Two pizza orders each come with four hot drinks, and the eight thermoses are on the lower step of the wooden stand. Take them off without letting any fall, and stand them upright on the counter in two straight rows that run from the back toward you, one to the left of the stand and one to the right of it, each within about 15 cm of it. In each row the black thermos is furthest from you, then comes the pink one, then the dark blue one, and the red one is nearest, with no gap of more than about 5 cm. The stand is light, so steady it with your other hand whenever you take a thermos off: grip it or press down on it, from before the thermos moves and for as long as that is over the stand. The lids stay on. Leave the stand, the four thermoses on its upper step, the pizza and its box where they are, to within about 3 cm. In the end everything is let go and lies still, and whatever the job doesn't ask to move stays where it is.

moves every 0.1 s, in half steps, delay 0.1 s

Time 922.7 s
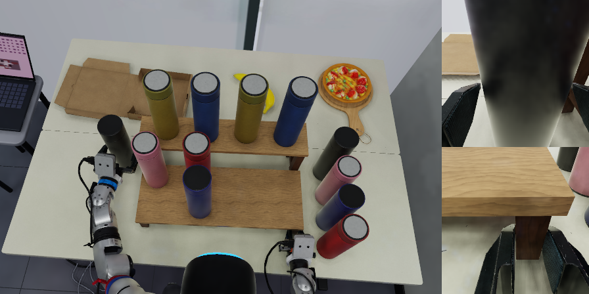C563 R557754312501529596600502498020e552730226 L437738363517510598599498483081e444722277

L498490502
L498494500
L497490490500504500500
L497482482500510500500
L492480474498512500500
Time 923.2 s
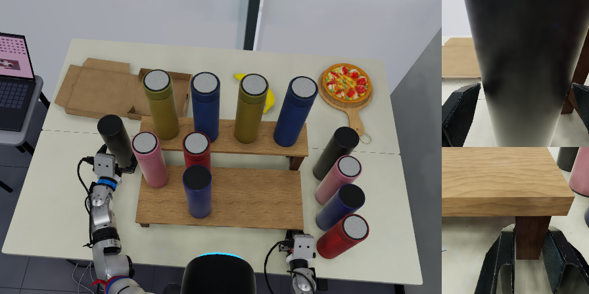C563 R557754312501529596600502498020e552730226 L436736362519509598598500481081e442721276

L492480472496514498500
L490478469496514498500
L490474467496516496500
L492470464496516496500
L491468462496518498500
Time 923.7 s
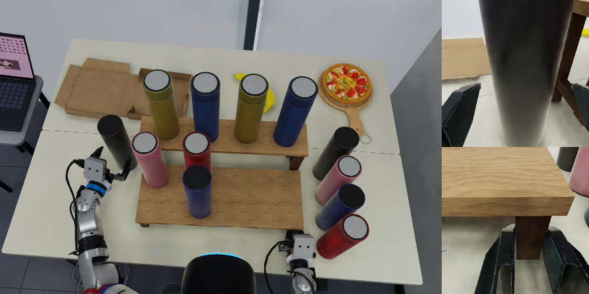C563 R557754312501529596600502498020e552730226 L435732355529512595596500471081e437720271

L501460456496524498500
L507450449496530498500
L520442447494536498500
L531442450494538498500
L541440451496538498500
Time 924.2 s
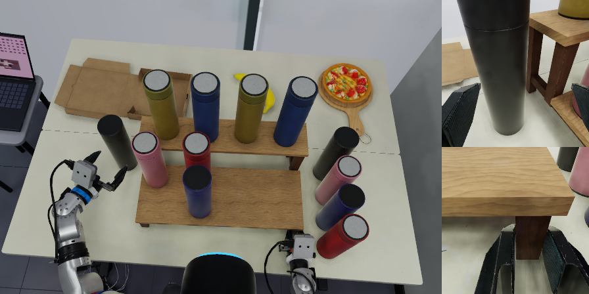C563 R557754312501529596600502498020e552730226 L436723345549517585587501450081e430714265

L545440453496538498500
L551440452498536496500
L553438454498536496500
L547448461500530496500
L536456468500522496500
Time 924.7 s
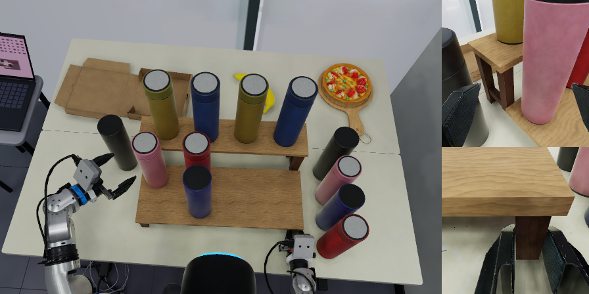C563 R557754312501529596600502498020e552730226 L448710334573520565567500425081e427707263

L519472481502512496500
L503482490
L494492498
L492492501
L492492501
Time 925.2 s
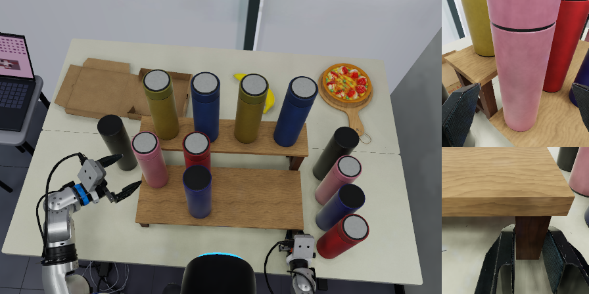C563 R557754312501529596600502498020e552730226 L452707332577520560562499421081e426706263

L492494501
L492494501
L494498500
hold
hold
hold
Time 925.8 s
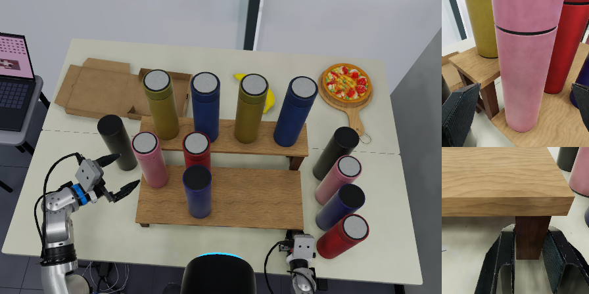C563 R557754312501529596600502498020e552730226 L451706332577518561563499422081e426706263

hold
L513502509
L527504518
L546510531
L553520537
L538520528
L532520522
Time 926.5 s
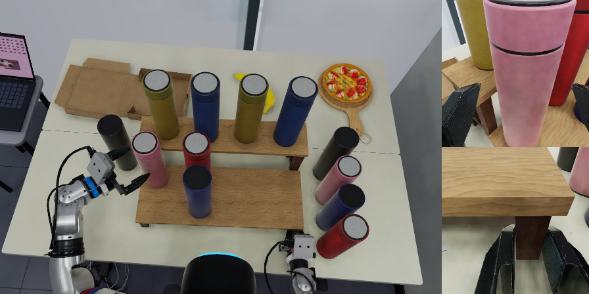C563 R557754312501529596600502498020e552730226 L458707337577517561562499422081e428707267

L532516522
L527512518
L521512513
L517510511
L515506509500500502460
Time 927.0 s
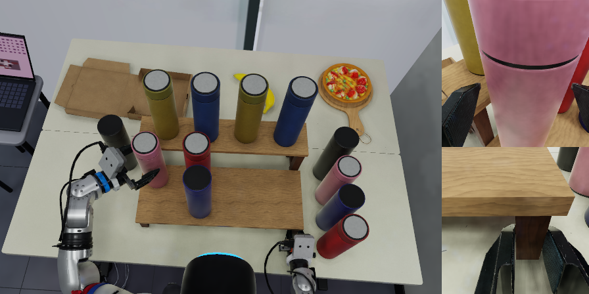C563 R557754312501529596600502498020e552730226 L462709341577518561563499422081e430708270

L508506505500500502460
L506504504500502502460
L506504502500502500460
L506504502500502500460
L506502502500502500460
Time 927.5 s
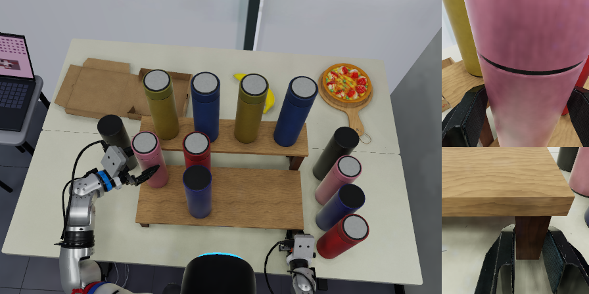C563 R557754312501529596600502498020e552730226 L463709341577518561563498422064e430708271

L504496502
L504488500
L502474500
L500460500
L502462500
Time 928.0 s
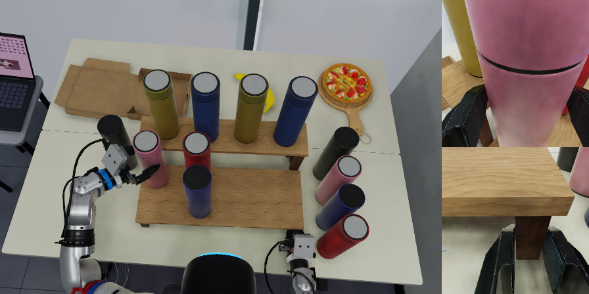C563 R557754312501529596600502498020e552730226 L463708342576520561563497422064e430708272

L502470498
L502484498
L502484498
L502484498
L502484498
L502484500
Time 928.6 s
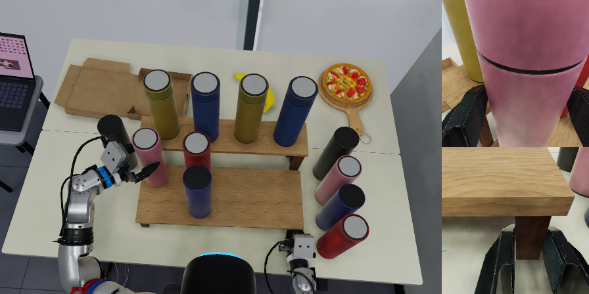C563 R557754312501529596600502498020e552730226 L463706342577520561563497422064e430706272

L500486500
L500490500
L500494500
hold
hold
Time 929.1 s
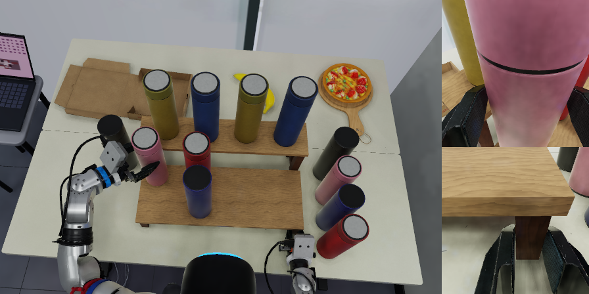C563 R557754312501529596600502498020e552730226 L463704341577519561562498422064e430706272

hold
L484496499500490502490
L468494498500482502490
L444494498500472500490
L430494499498464498490
L426494501500462498490
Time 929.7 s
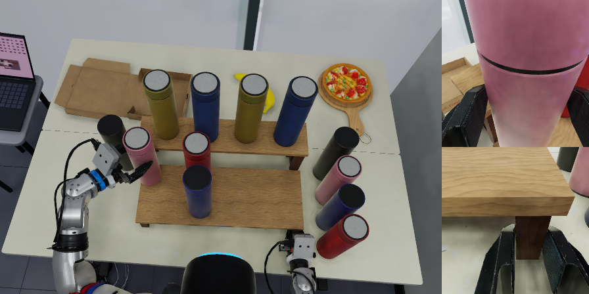C563 R557754312501529596600502498020e552730226 L455703341567519571573499431064e428706268

L430496501502464500490
L442502500502470500490
L448506499500474500490
L458512501500476500490
L460522501500476500490
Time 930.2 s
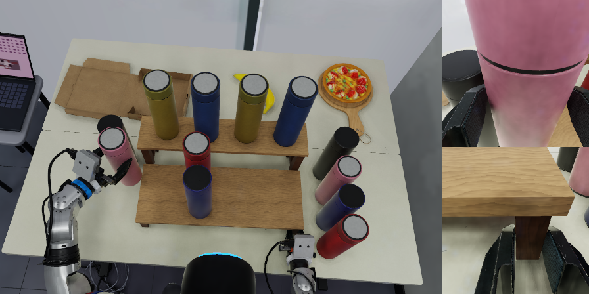C563 R557754312501529596600502498020e552730226 L444704341550518585586499449064e427707262

L468532500498476500490
L470536500498476502490
L474542500500476502490
L474550500498476502490
L480554503500478504490
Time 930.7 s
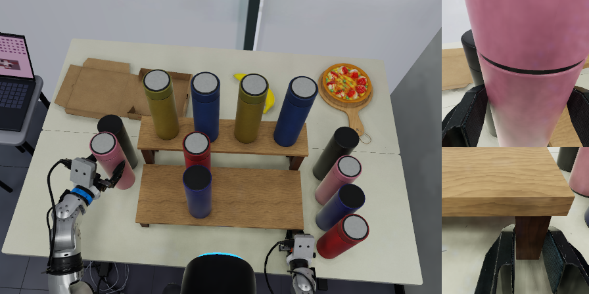C563 R557754312501529596600502498020e552730226 L438712341535519592594496465064e428713259

L484550505500480504490
L488550505500484506490
L492548503496488504490
L496536500498492506490
L498530498498494504490
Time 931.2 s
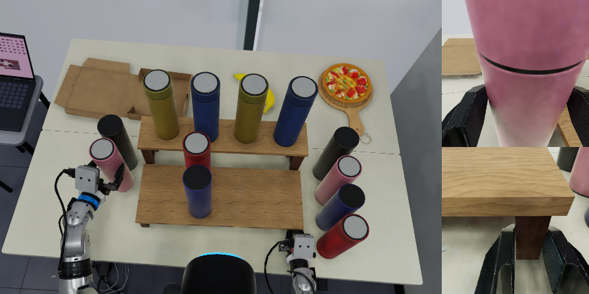C563 R557754312501529596600502498020e552730226 L436720343524517595597497476064e430718257

L500530498496496504490
L502528498
L502530500
L500530500
L500532498496498502490
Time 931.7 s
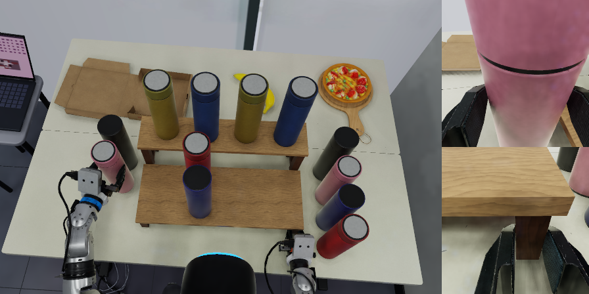C563 R557754312501529596600502498020e552730226 L436723343522518596598498478064e431720257

L502524498
L502518498
L500516498
L502514496
L502512496
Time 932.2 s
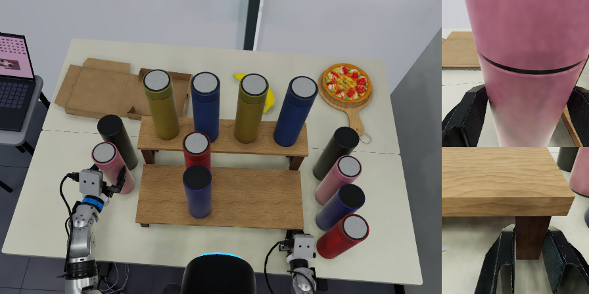C563 R557754312501529596600502498020e552730226 L436725343521518596598497479064e432721257

L504512496
L504508498
L504504500
L500502500
hold
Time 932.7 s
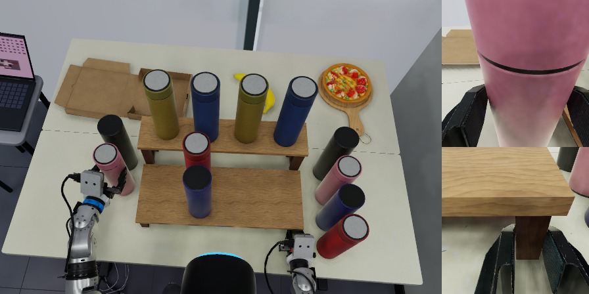C563 R557754312501529596600502498020e552730226 L436726343522519596598498478064e432721256

hold
L500502500500500502519
L500502500500500500519
L500502498500500500516
L498510498
L498510498
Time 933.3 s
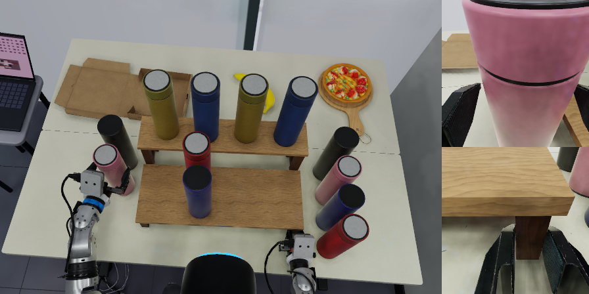C563 R557754312501529596600502498020e552730226 L436725343522517596598499478081e432721256

L498508498
L498506498
L497502486
L496498472502498498500
L499490460506500498500
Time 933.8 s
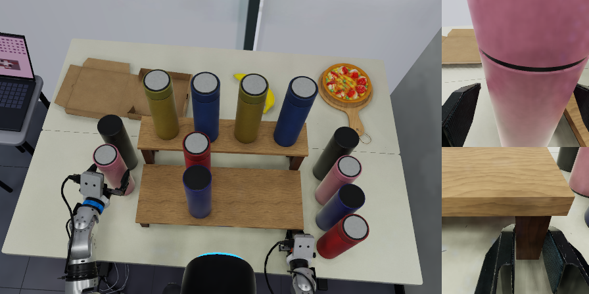C563 R557754312501529596600502498020e552730226 L435728341521520596598499479081e432721254

L503482456510500497500
L507476455512502499500
L513474455514504497500
L521474454514508497500
L531474454512510497500
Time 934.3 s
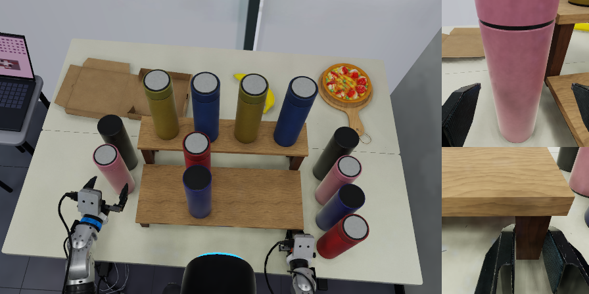C563 R557754312501529596600502498020e552730226 L436727331522516596598499478081e433722244

L549472455512518497500
L565472456512524497500
L566474462512524497500
L572476465510526497500
L576478469508528495500
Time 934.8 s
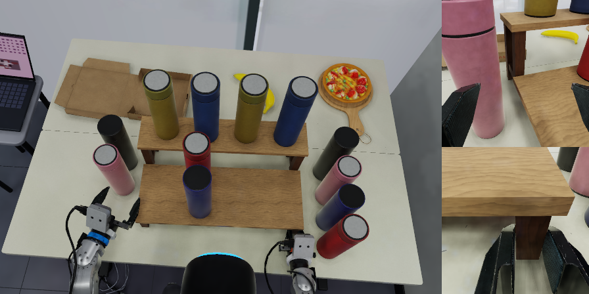C563 R557754312501529596600502498020e552730226 L447723322535510593594499465081e434722236

L578480469508528495500
L582484470506530494500
L584486470506532494500
L580488473504530496500
L576488475504528496500
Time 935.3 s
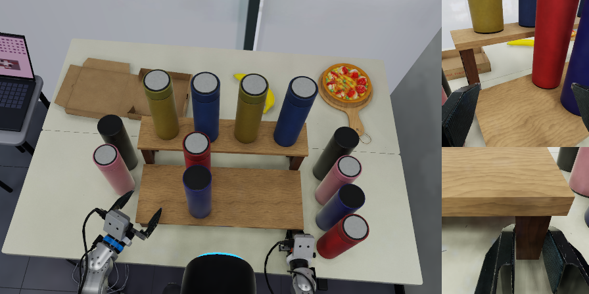C563 R557754312501529596600502498020e552730226 L464719315555504583583500445081e435722234

L569488477502524496500
L559492482502522496500
L549496483500518496500
L539498487500514496500
L533500488498512496500
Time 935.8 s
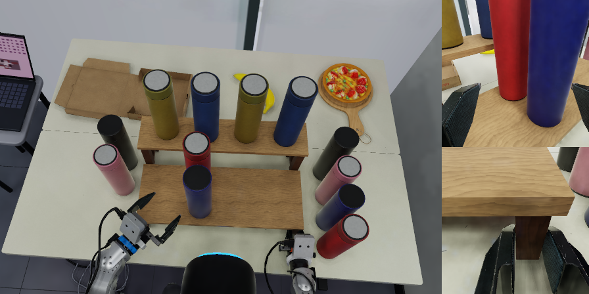C563 R557754312501529596600502498020e552730226 L475716312567501575575501433081e435723236

L527500490498510496500
L523500490498510496500
L523500490500508496500
L523500490498508496500
L523500490500508498500e490492505
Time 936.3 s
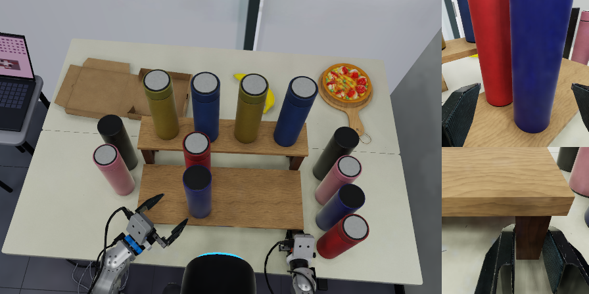C563 R557754312501529596600502498020e552730226 L479715311570500571571500430081e435723237

L518500493500508498500e490490505
L512498495500506496500
L504500498498502494500
L504502498
L504502498
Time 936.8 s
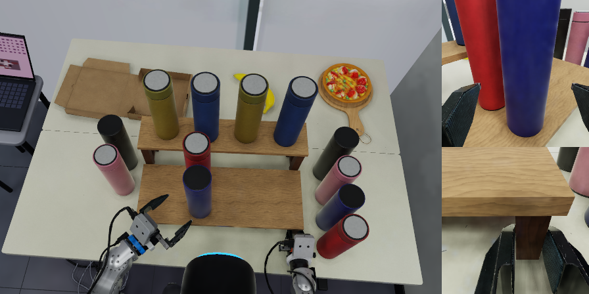C563 R557754312501529596600502498020e552730226 L481715310573499569569501427081e434722238

L504502498
hold
hold
hold
hold
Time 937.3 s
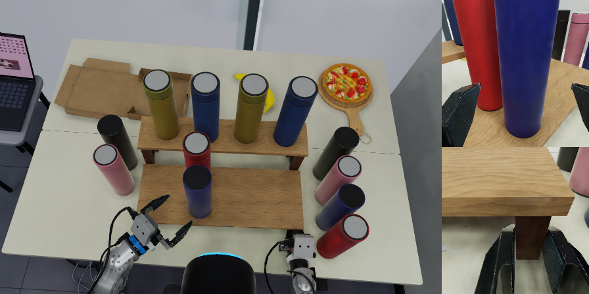C563 R557754312501529596600502498020e552730226 L482715310573499568568499427081e434723239

L513500511
L525498520
L542500533
L547506539
L534508528
L526514524494500504500
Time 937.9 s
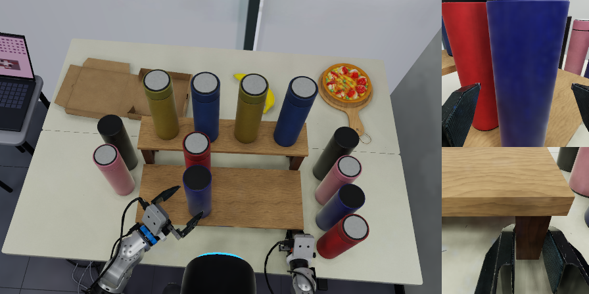C563 R557754312501529596600502498020e552730226 L490714316573497568568499427081e435725248

L526510524
L521504521
L515506515
L511504513
L509500509502498502460
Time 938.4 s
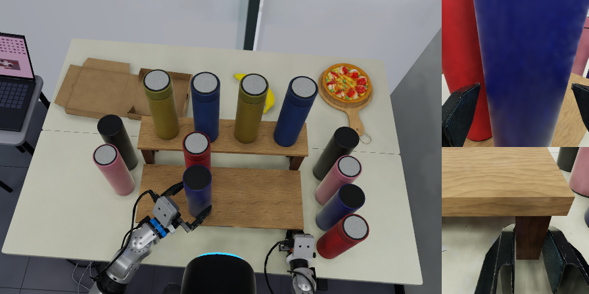C563 R557754312501529596600502498020e552730226 L494715320574499568568498426081e436726254

L504502506502498502460
L500500502502500502460e494494502
L500500500502500502460e492492503
L500500500500500502460
L500500502500500502460
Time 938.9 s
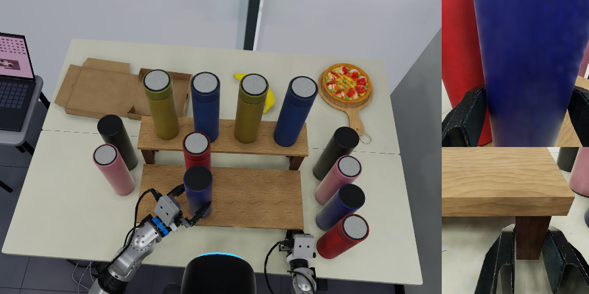C563 R557754312501529596600502498020e552730226 L494715320573499568568498427063e436726255

L500492502
L500484502
L498470500
L498458500
L500460500506500498490
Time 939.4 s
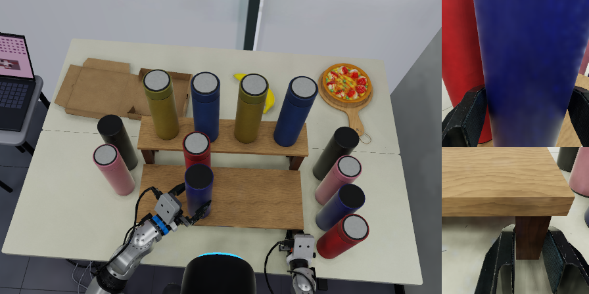C563 R557754312501529596600502498020e552730226 L494714321573503568568498427063e436725256

L500466500508500495490
L500478500506500496490
L498478500508500495490
L500478500508500497490
L500476500508500497490
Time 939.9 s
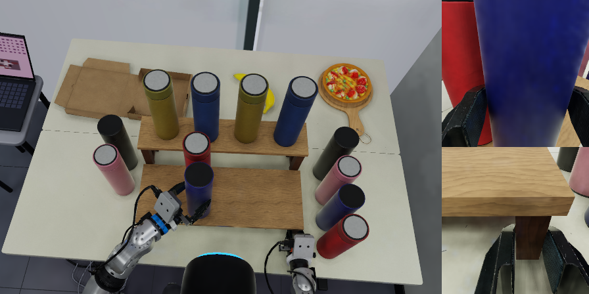C563 R557754312501529596600502498020e552730226 L494712321573503568568497427063e435724258

L500482500508500497490
L500488500
L498494502
hold
hold
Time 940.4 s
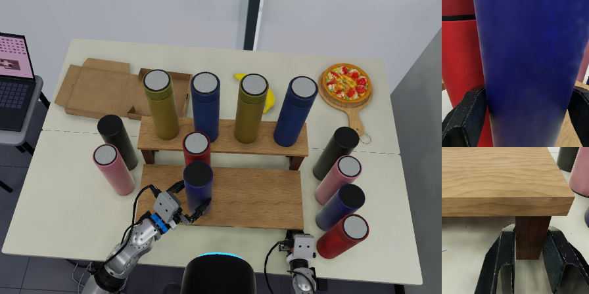C563 R557754312501529596600502498020e552730226 L494710321573499568568499427063e435724257

L480498501500494500490
L460496501500488500490
L436494502500480500490
L424488503500478498490
L422486503502476498490
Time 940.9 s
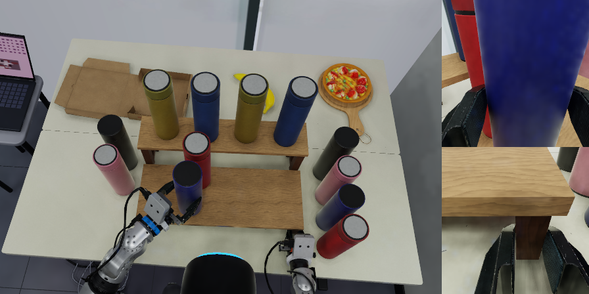C563 R557754312501529596600502498020e552730226 L485710321566501575575499434063e433722252

L420484503502474498490
L418486505502474500490
L416488506502474500490
L414492504502472500490
L412498504502470498490
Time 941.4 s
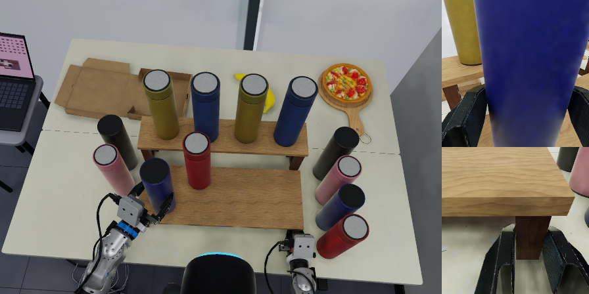C563 R557754312501529596600502498020e552730226 L469708322551500586586499449063e431720244

L416496504502472498490
L416500504502470500490e498488470
L412506502500468502490e500488472
L426506501500474502490
L432508501500476502490
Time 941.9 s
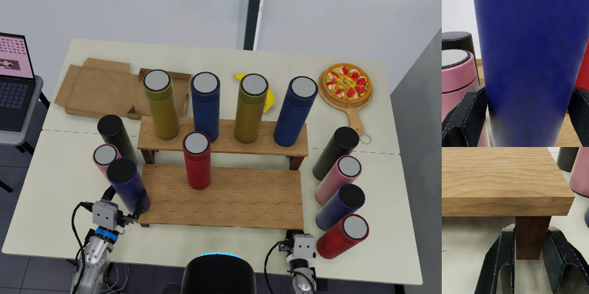C563 R557754312501529596600502498020e552730226 L452709323532500595595498468063e432719237

L436514500500474502490
L438526498498472500490
L444530500500474500490
L454542499498474502490
L462556501496474502490
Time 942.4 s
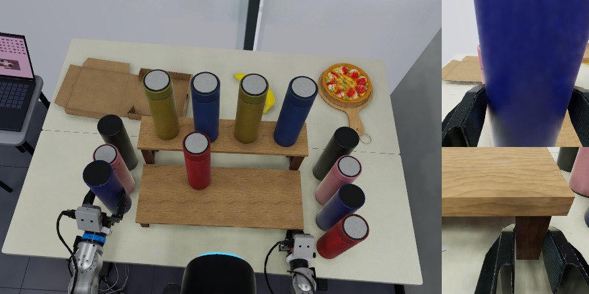C563 R557754312501529596600502498020e552730226 L439713323513498599599498487063e435722235

L476566502496476502490
L488562505498480502490
L496556504498486502490
L500544504498490504490
L500534502498494504490
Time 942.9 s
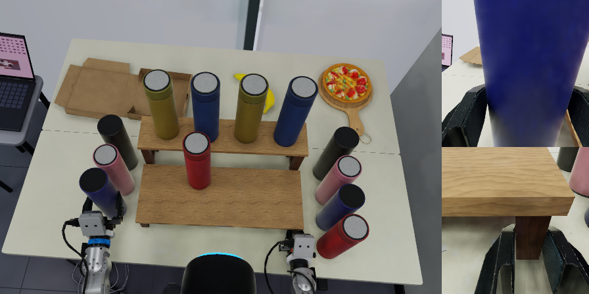C563 R557754312501529596600502498020e552730226 L434725324496499600600497504063e441727234

L504526502
L506524502498498502490
L508522501
L508520501
L506518502
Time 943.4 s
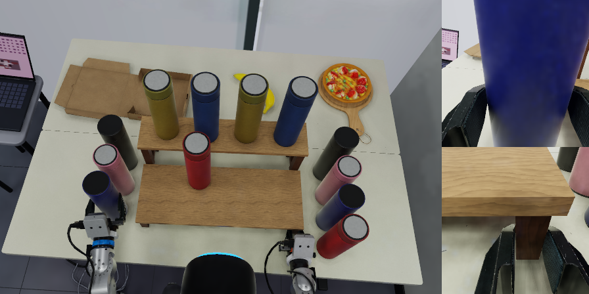C563 R557754312501529596600502498020e552730226 L433730324492500600600499508063e443729234

L506518502
L508516501500502500490
L508510499
L510504499
L510504499
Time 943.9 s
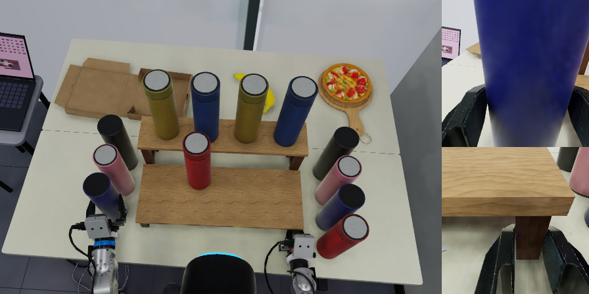C563 R557754312501529596600502498020e552730226 L433733324490499600600498510063e444730234

L508504499
L508504499
L508504499
L508504499
L506504500
L504504500
L502504500
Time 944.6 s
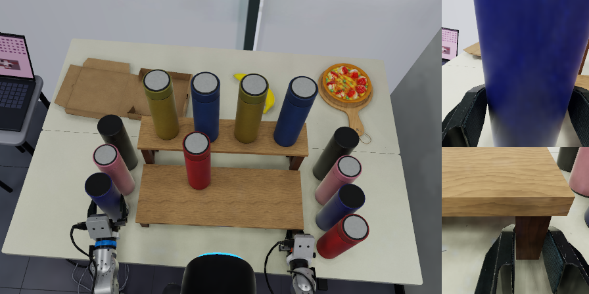C563 R557754312501529596600502498020e552730226 L434733325492499600600499508063e444730234

L500504500
L500504498
L500504498
L498504498
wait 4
L498502500498498500519
L498502500498498500519
L500502500500498500517
hold
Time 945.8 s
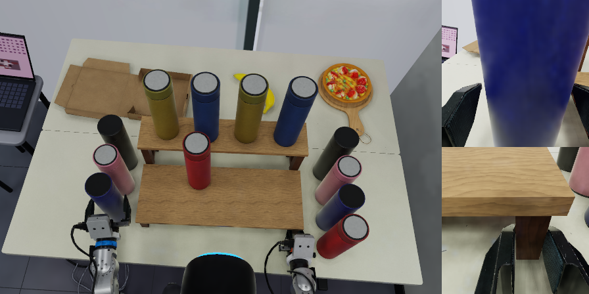C563 R557754312501529596600502498020e552730226 L434733324492500600600499508081e444730234

hold
hold
hold
L503496488
L504494476
L508490465502498500500
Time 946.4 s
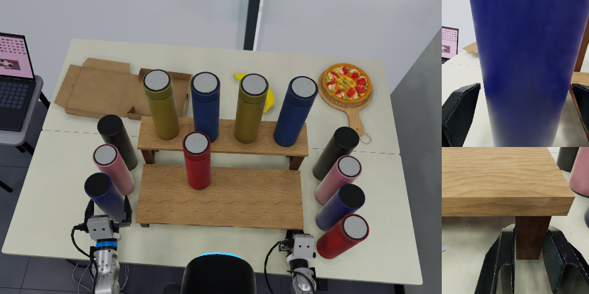C563 R557754312501529596600502498020e552730226 L435734322492500600600499508081e445730232

L509486461502496500500
L515484461
L519484461
L528484464
L534484466
